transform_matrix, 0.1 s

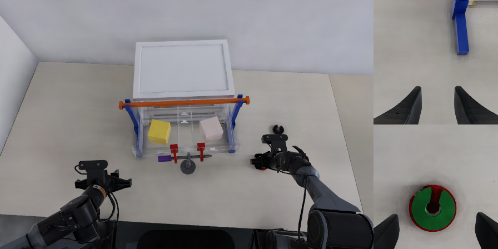R 275 -296 60, 29 2 -96, 8 -100 0, 74. L 174 249 157, 60 3 -80, 7 -100 1, 30. Camera 10 -6 937, 41 2 -91, 5 -100 0
right matrix: 0.953 0.081 0.293 0.275 0.078 -0.997 0.022 -0.296 0.294 0.002 -0.956 0.060; gripper: 0.074
left matrix: 0.798 0.069 0.598 0.174 0.064 -0.998 0.029 0.249 0.599 0.015 -0.801 0.157; gripper: 0.030

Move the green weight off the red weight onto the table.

right matrix: 0.946 0.106 0.306 0.272 0.102 -0.994 0.030 -0.294 0.308 0.003 -0.951 0.065
left matrix: 0.798 0.069 0.599 0.174 0.064 -0.998 0.030 0.249 0.599 0.015 -0.801 0.157; gripper: 0.032
